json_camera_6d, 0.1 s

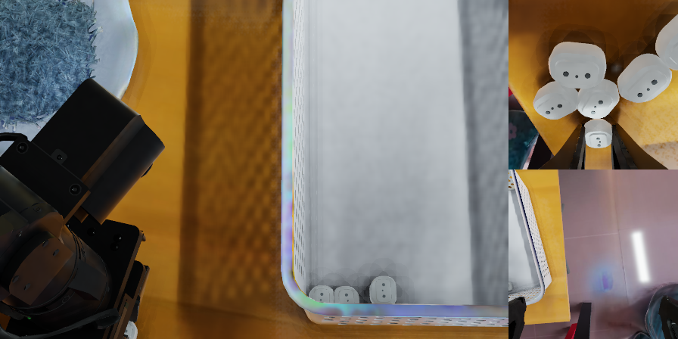R 324 8 496, 12 -10 99, 96 25 -9, 90. L -96 111 761, 23 40 89, 29 -90 32, 17. Camera 770, 0 -34 -94
{"right": {"position": [0.324, 0.008, 0.496], "rotation": [0.234, -0.964, -0.128, 0.965, 0.247, -0.092], "gripper": 0.090}, "left": {"position": [-0.096, 0.111, 0.761], "rotation": [-0.929, -0.187, 0.320, 0.293, -0.899, 0.324], "gripper": 0.017}}

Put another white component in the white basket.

{"right": {"position": [0.324, 0.008, 0.496], "rotation": [0.234, -0.964, -0.128, 0.965, 0.247, -0.092], "gripper": 0.090}, "left": {"position": [-0.100, 0.111, 0.744], "rotation": [-0.928, -0.201, 0.313, 0.308, -0.888, 0.341], "gripper": 0.011}}
